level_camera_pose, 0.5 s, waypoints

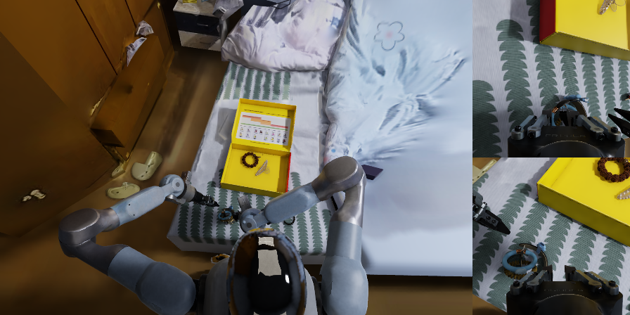R -8 1176 377, -15 90 41, 94 1 33, 19. L -127 1188 412, 53 85 1, 84 -52 -14, 24. Camera 1267, -2 87 50, 100 2 0
R498794344485590541594501533019 L468797353553585501584448486024

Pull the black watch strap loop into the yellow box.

R495797339485590541595502530018 L465802348556583499582444488023
